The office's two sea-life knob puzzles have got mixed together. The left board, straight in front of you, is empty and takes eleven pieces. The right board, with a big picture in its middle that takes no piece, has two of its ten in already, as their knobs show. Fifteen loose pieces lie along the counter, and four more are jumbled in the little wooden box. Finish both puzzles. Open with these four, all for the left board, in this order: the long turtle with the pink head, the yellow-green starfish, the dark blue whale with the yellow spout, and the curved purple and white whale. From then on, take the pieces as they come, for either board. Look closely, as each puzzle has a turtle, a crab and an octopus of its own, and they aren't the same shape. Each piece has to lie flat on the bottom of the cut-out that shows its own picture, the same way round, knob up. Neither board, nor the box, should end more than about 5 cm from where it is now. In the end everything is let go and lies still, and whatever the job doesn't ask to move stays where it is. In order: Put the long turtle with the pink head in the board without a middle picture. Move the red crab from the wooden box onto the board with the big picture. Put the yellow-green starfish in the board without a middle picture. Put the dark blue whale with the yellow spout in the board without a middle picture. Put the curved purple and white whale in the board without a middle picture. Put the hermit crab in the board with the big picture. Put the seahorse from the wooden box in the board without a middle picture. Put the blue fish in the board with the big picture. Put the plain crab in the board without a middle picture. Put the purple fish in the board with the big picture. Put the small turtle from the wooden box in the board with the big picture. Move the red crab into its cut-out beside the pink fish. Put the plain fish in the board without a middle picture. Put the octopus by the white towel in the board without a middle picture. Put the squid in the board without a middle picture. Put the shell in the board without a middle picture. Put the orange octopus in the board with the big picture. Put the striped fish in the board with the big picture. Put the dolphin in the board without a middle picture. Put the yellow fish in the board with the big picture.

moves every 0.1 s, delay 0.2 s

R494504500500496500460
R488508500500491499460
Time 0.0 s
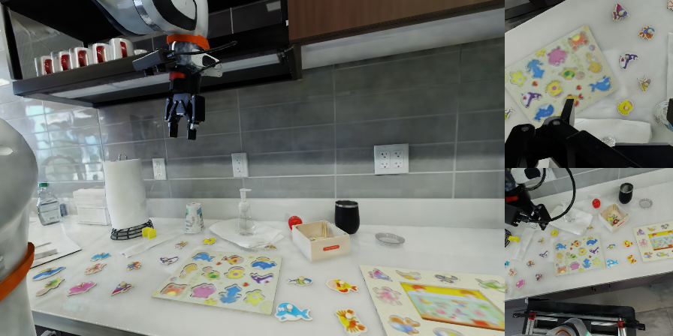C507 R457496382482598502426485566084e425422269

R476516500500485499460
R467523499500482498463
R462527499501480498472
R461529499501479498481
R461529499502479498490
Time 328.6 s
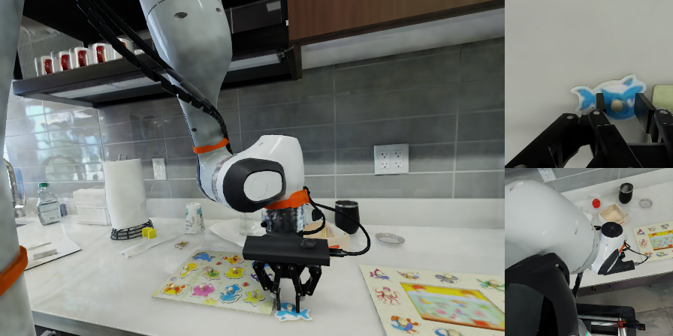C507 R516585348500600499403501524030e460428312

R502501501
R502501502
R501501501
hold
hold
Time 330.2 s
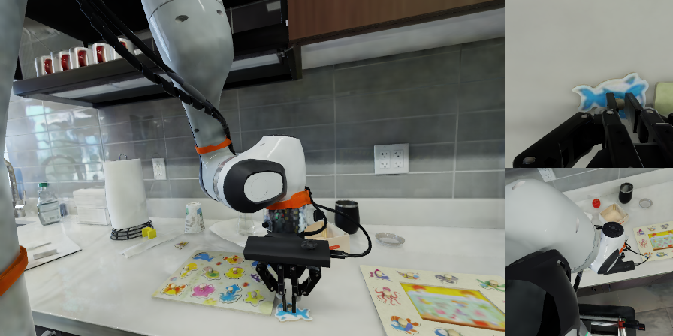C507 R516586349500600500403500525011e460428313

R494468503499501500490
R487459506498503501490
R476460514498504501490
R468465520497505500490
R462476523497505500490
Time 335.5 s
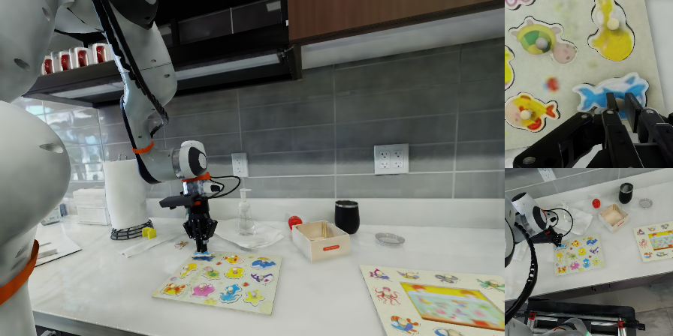C507 R456582406506598479412515545011e442436335

R499504504
R499503505
R499502505
R499501505
R499501504
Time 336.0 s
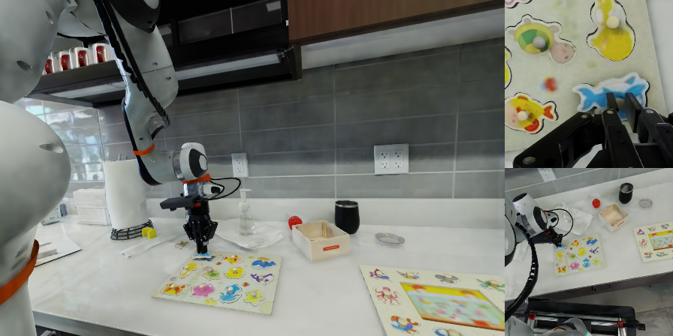C507 R456583407506597478412515544011e442436336

R499501503501500500514
R499501502501500500507
R499501502501500500507
R499501502
R499501502
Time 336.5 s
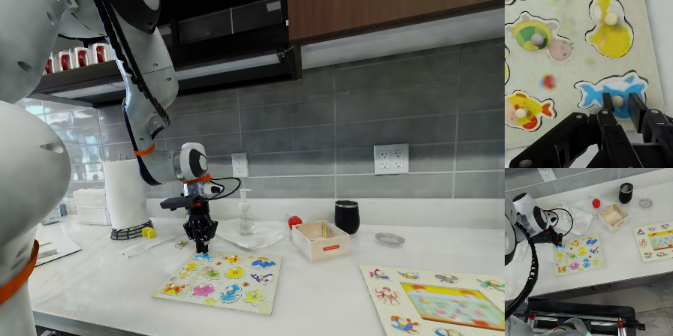C507 R456583407506598479412515544018e442437336

R500501502
hold
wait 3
R500500500500500500511
R499499500500500500511
R499499500500499500509
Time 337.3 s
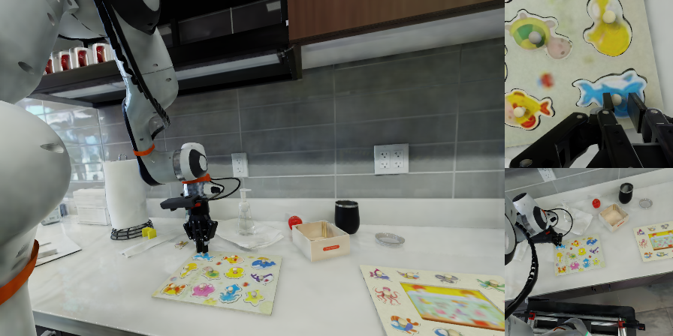C507 R456583408506598479412515545019e442437337

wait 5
R501497499
R501495499
R500488499
R500482499
R492477505501499501500
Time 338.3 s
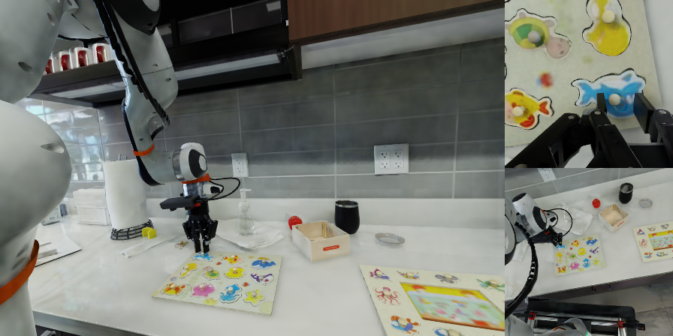C507 R455583408506598479412515544029e442437336

R484473510502498501500
R474477516503497502500
R467482520504496503500
R463488522504496504500
R463493524505497504500
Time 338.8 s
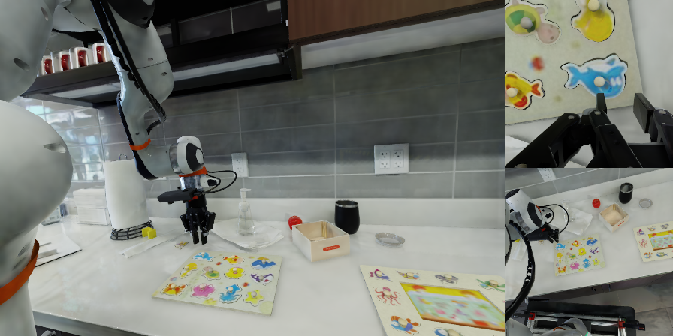C507 R452578414507599485410513542029e441435335

R463497526506497505500
R463501528506497505500
R464506529506497505500
R466509528505497505500
R474509522504499504500
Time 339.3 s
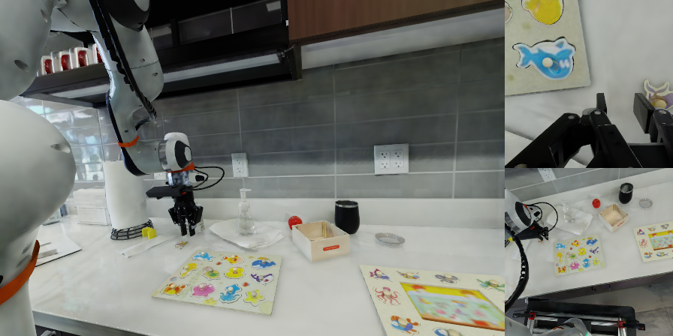C507 R439574423505600493407507536029e438436335

R480514517503499504500
R485516513503500504500
R487517510502500504500
R489516508501500504500
R491514506501500503500
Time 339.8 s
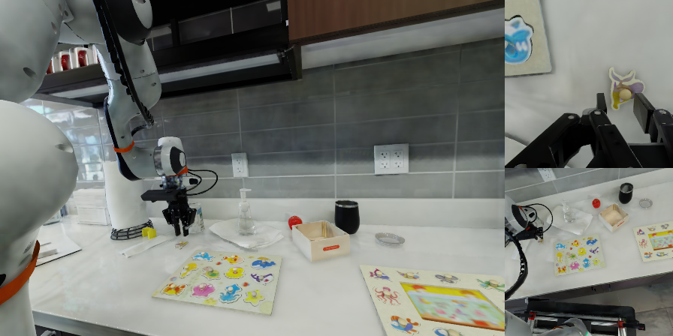C507 R432578430503600499406503533029e437439340

R493512505
R494512503
R495511502
R496510502
R497509502
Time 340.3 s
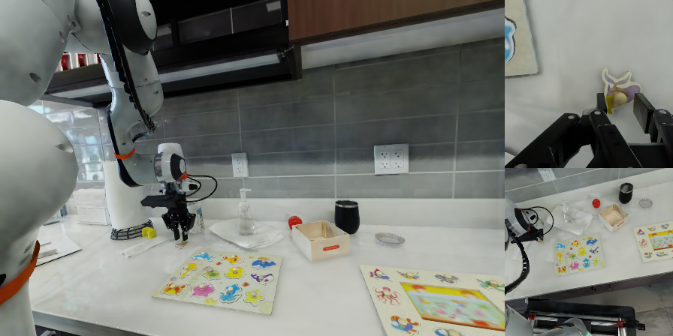C507 R430583431502600500405502532029e437441342

R497507502
R497505502
R497503502
R498502502
R498501502
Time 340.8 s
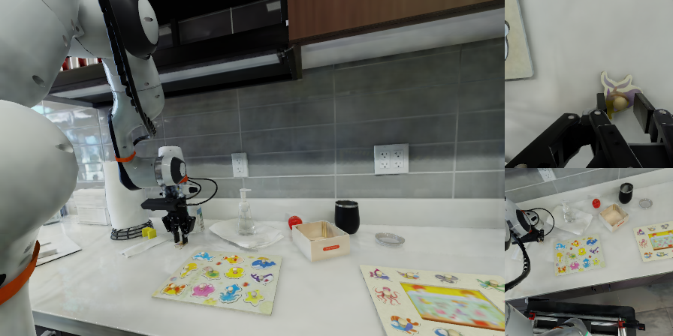C507 R430585431501600500405501532029e437442344

R498501501
R498501500
R498501500
hold
hold
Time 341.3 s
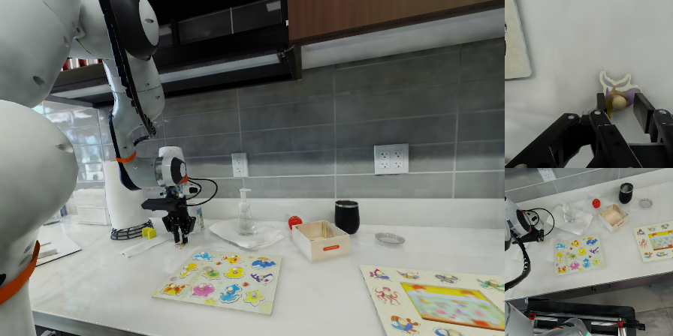C507 R429585432501600500406501533029e437443344

hold
hold
hold
hold
R500500500500500500471
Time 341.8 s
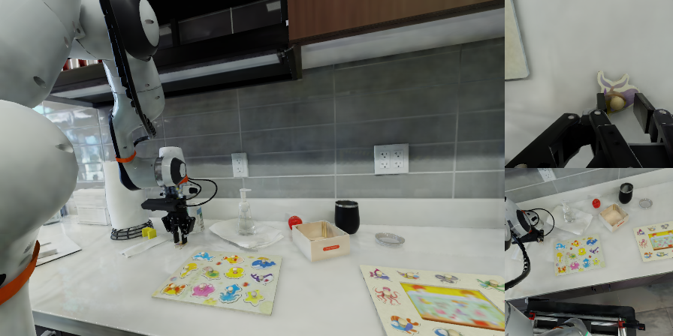C507 R429585432500600500406500533029e437443344

R500500500500500500471
R501501500500500500473
R501501500500500500482
R501497500500500500487
R500494500500500500487
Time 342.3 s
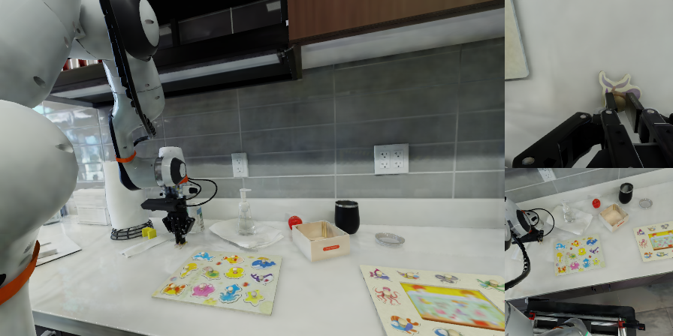C507 R429585432500600500406500533013e437443344

R500486500500500500487
R500479499
R505468494499503500490
R511458489498505499490
R522459479497508498490
R531463472497510498490
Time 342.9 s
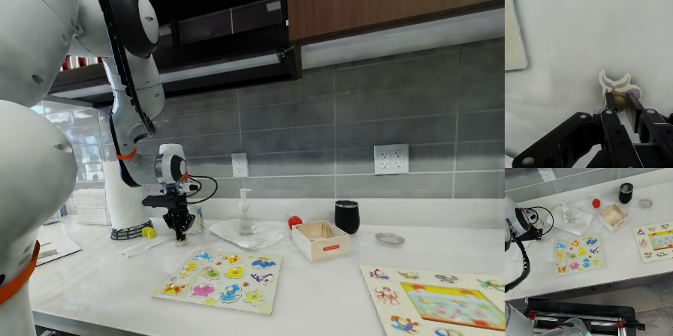C507 R429583434499600501406499533013e437442343

R539474464497512497490
R543482459496513497490
R543488457496513497490
R542490457497512498490
R540491459497511498490
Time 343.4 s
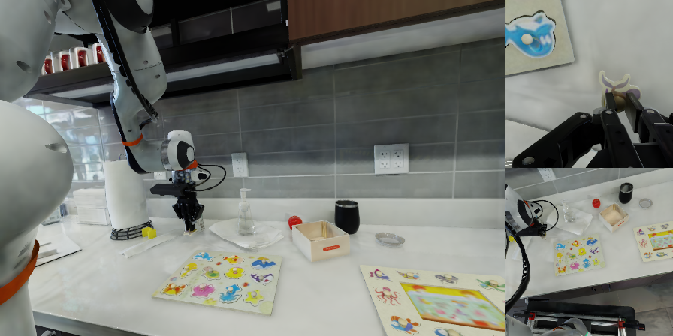C507 R440573430501600501409500542013e439436336

R540491460498511498490
R540491462498510498490
R539492463499510498490
R539492464499509499490
R539493465500509499490
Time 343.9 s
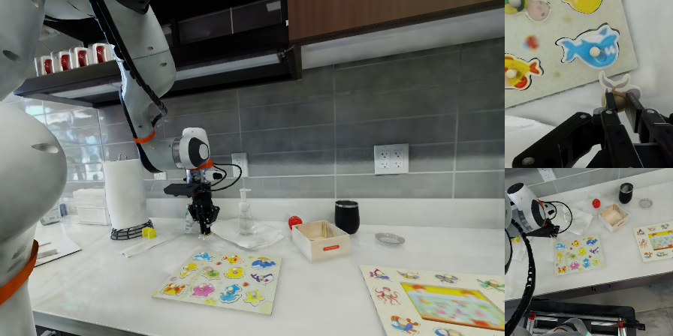C507 R458572418503600497416504554013e443432330

R539493465500508499490
R539493466500508498490
R539493466500508498490
R538493467500507498490
R538493467500507499490
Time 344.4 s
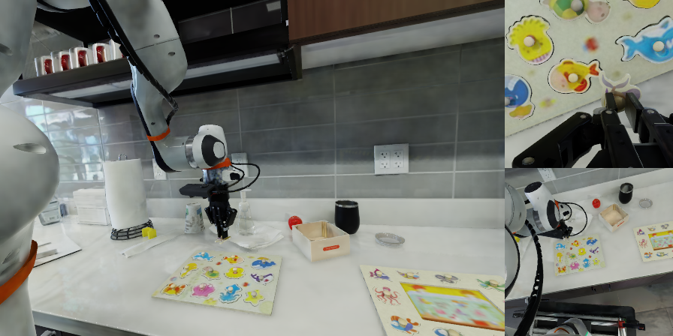C507 R475572408503600495423506563013e446430326

R539493467500507499490
R539493467500507498490
R538493467500507498490
R537494468499507498490
R537494468499507499490
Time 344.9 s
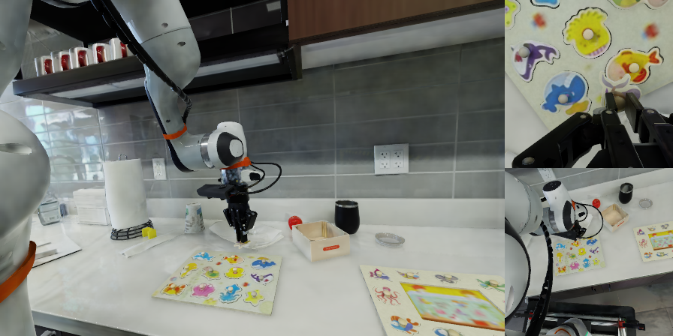C507 R491572399504600494429507570012e450429323

R538494468499507499490
R538494468499507499490
R538494469499507499490
R538494470499507499490
R538495471499507499490
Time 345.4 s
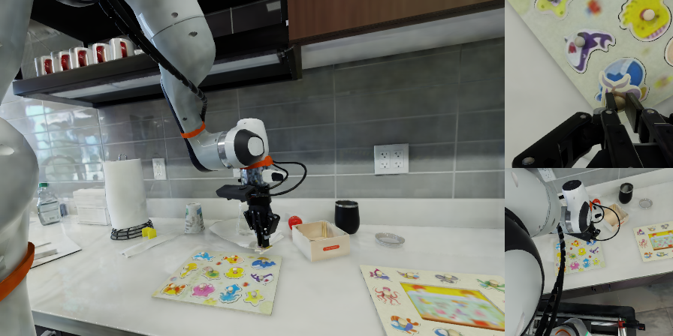C507 R505572390504600493436508576012e453429321

R539495473499507499490
R540496474498507499490
R541497475498508499490
R541498475498508500490
R541499475497508500490
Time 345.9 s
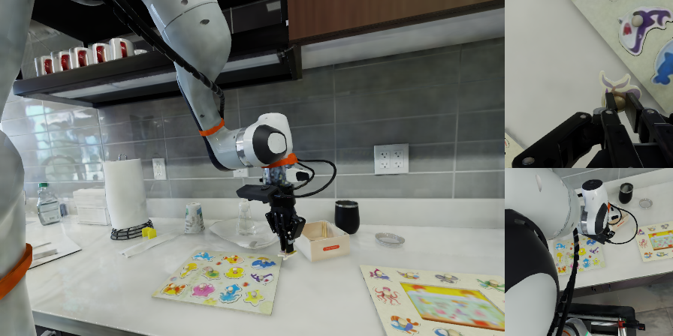C507 R522570379505600492445509583012e457429318

R541500474497507500490
R540500474497507501490
R540500474497508501490
R540500475496508501490
R540499475496508501490
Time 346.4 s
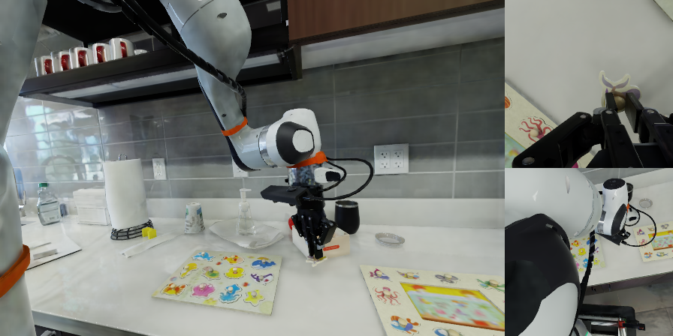C507 R537570370507599492452511587012e462431318

R541499476496508502490
R541499475497508502490
R542500475497508502490
R542500475497508502490
R541500475496507502490
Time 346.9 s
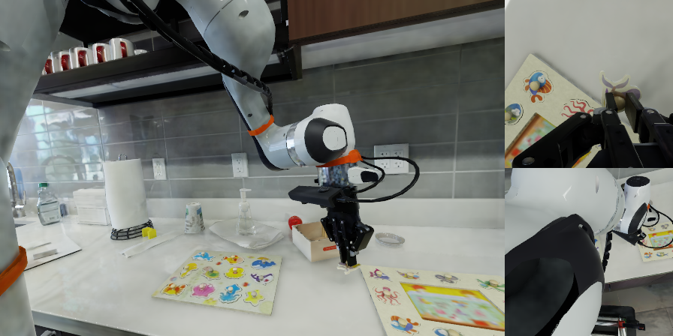C507 R553570361506599489461512591012e468434319

R541500476496507501490
R541500476497508501490
R541500476497508502490
R542500475497508502490
R543499475497508502490
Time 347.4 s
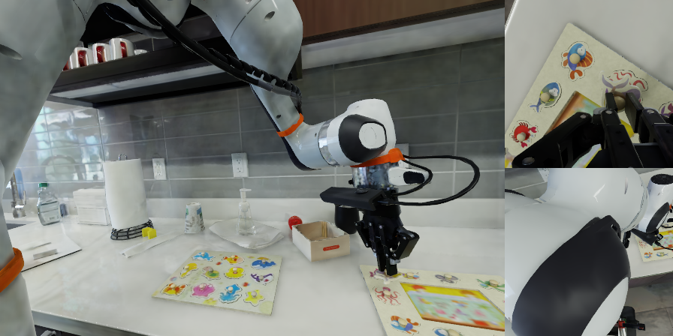C507 R570570351505599487472514595012e476439321

R543499476497508502490
R542499476497508502490
R543500477496507502490
R543500477496507502490
R543500477497508502490
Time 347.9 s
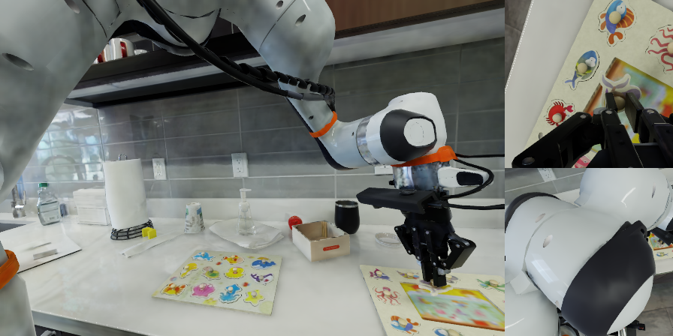C507 R586570341504599486481515597012e485446321

R543500477497508502490
R544500476497508502490
R544500476497508502490
R544502477496509502490
R543504478496510502490
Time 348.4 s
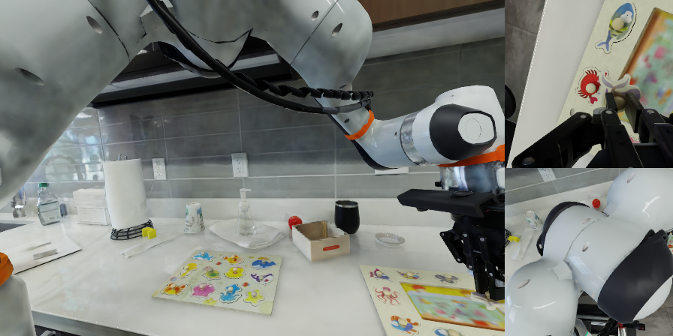C507 R601571332502599484491516598012e494456319

R532503485496508501490
R528508488496508501490
R523510491496509501490
R521510491496509501490
R518508492497508501490
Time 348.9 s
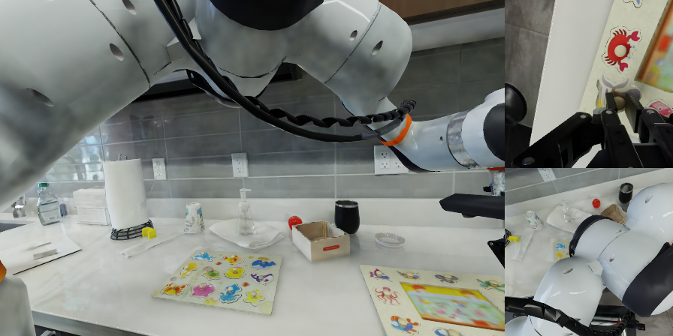C507 R614572324500598483498517598012e502467317

R513508494497507501490
R508508496497507501490
R505507498497507501490
R502507499497507501490
R501505499497506501490
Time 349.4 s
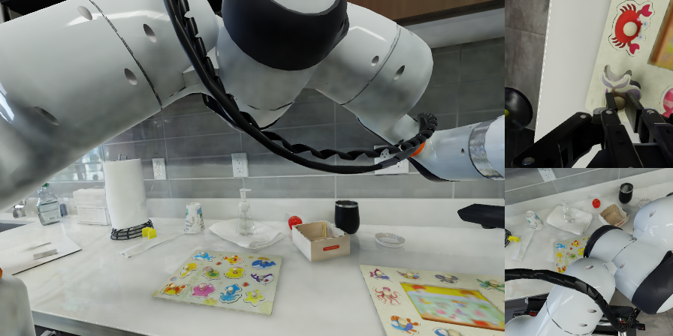C507 R620578321498598482504518598012e507477315

R500505499497505501490
R499504499497504501490
R499503499497504501490
R498500499497504501490
R498497499498504501490
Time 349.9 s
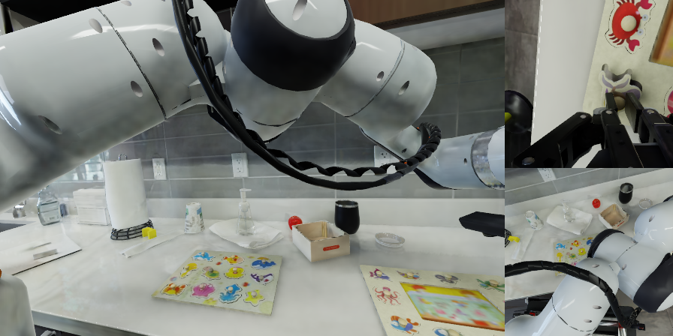C507 R621582322498598481507519598012e509482315

R497496498498504501490
R497495498498504501490
R497495498498503501490
R497496499498503501490
R498497499
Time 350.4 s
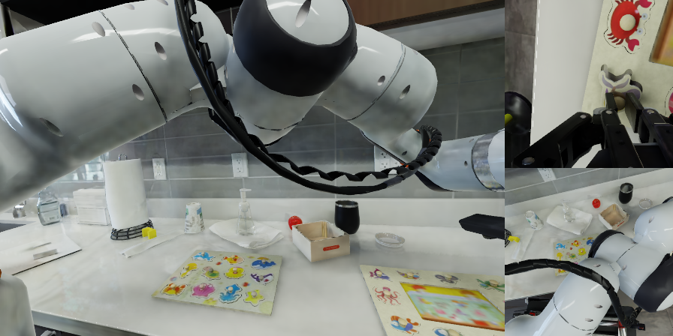C507 R621582322497598481508519598012e509483315

R499499499
hold
hold
hold
hold
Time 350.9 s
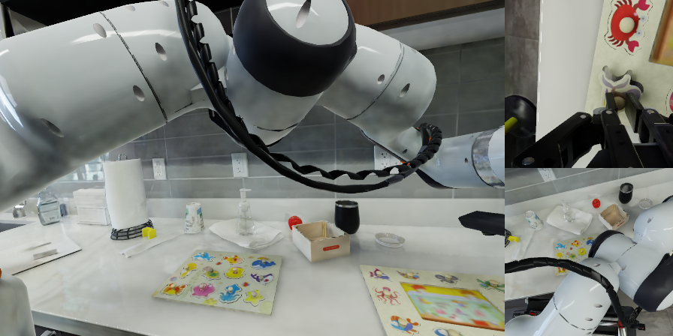C507 R621581321496598480511521597012e509483315

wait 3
R499502500500499500490
R499504500
R499506500
R499507500
R500506501
R501504503
R502502504
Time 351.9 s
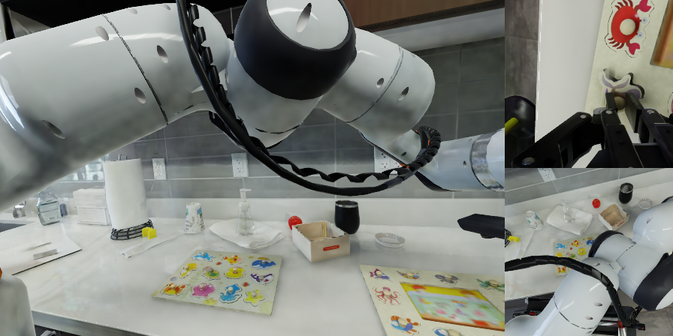C507 R620583321496598479510521597012e509484315

R503501504
R503501504
R503501504
R502502503500499499514
R501502503500499499506
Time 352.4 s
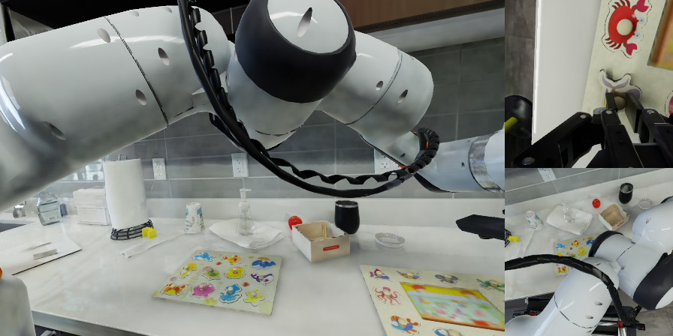C507 R620583322496598479510521597012e509484316

R501501502500499499506
R501501501
hold
R502501500
R502501500
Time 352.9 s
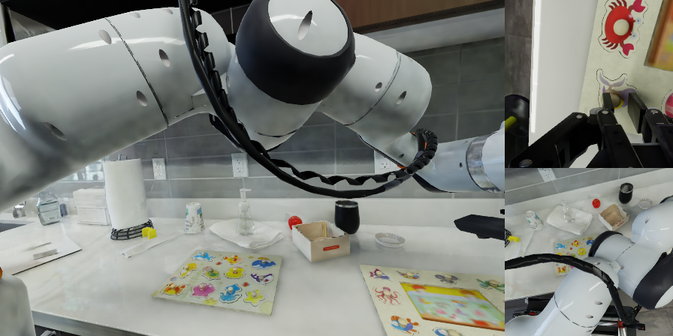C507 R620583323496598479509522597018e509485316

R502501500
R502501500
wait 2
R499500500500500500512
R499500500500500501512
R499499500501500501509
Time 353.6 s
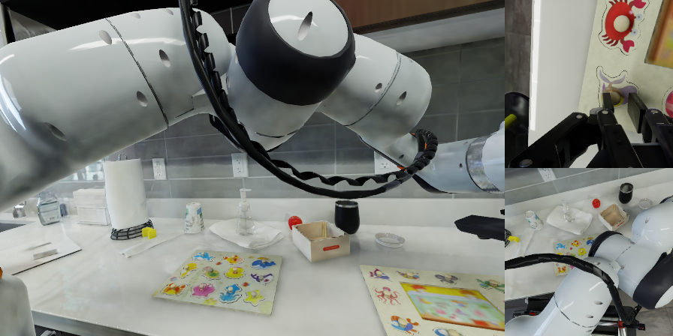C507 R621583323497598479509522597019e509485316

hold
hold
hold
hold
hold
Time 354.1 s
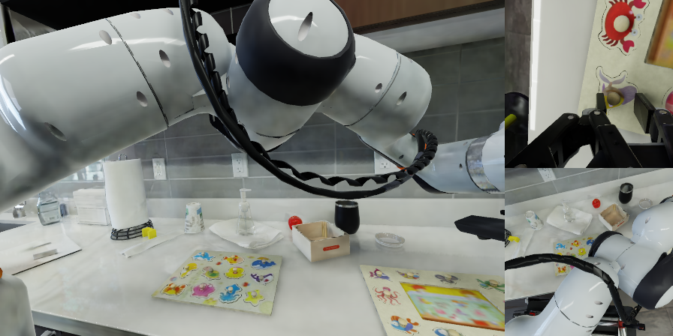C507 R621583323497598479509522597030e509485316

hold
R499498501
R499498501
R499498501
R499498500
R499499500
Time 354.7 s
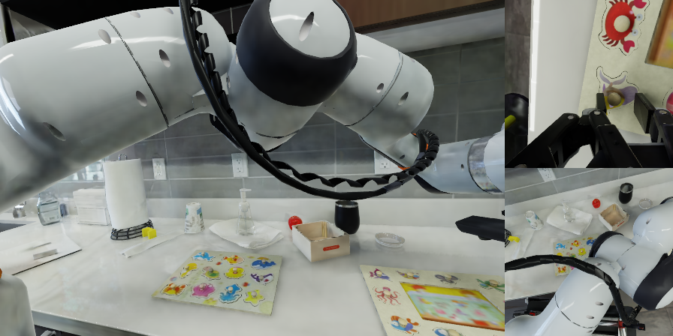C507 R621584323497598479509521597030e509485316

hold
hold
hold
hold
R499498500
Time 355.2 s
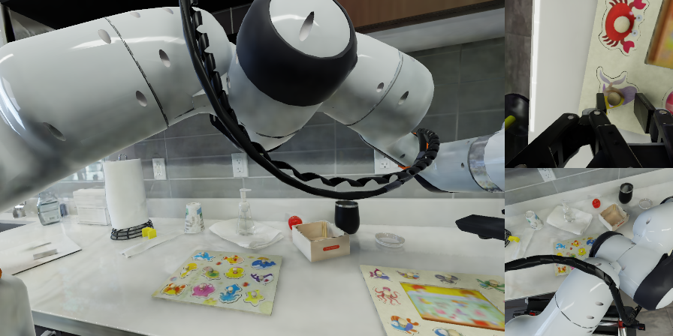C507 R621583323497598479509521597030e509485315

R500496500
R500489500
R499483500
R499472500502500499540
R499463500504500499540
R497456499508500499540
R494454499510501500540
R491455500513501500535
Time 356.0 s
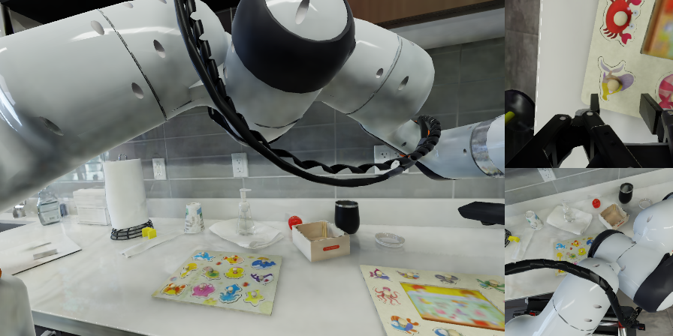C507 R623575323498598481508519598044e509481315

R490457501513501500527
R489466502513501500518
R488474503512501500510
R489487503508501501500
R490496502505500501500
